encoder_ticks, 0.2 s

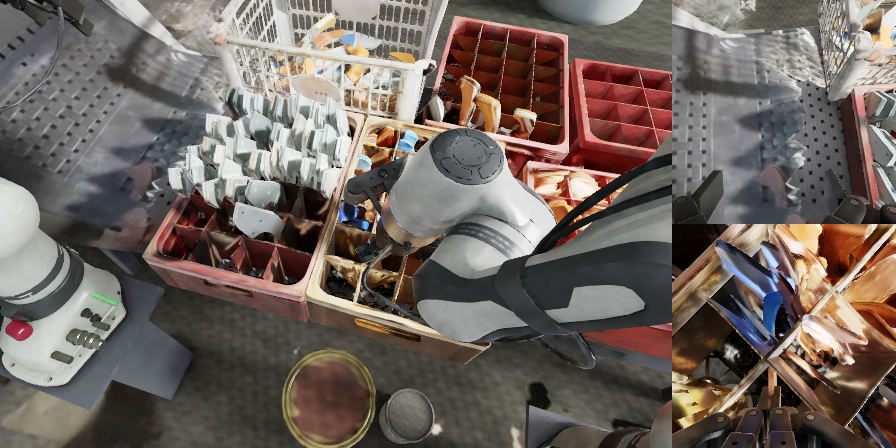R joints 1 -1 59 -154 -8 167 22, 233 -62 109, 18 18 -97, 71 -70 0, 4. L joints 5 -62 4 -162 2 125 8, 345 524 370, 44 1 -90, -3 -100 -2, 85. Camera -98 -78 718, 51 16 -85, 30 -95 0
2061,2034,2724,296,1954,3949,2302,4,2107,1341,2094,205,2067,3475,2138,85

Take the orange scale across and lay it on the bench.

2148,1936,2685,291,2172,3909,2153,0,2060,1346,2121,223,2037,3449,2173,48
